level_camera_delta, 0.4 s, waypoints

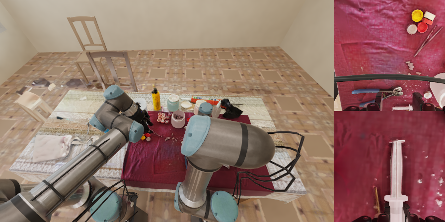R 202 914 551, 0 100 8, -100 0 -2, 19. L -113 685 448, 43 90 -1, 0 0 100, 46. Camera 929, -2 77 64, 100 3 0

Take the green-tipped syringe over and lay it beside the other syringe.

R494455497500491500481 L502500501500500500499
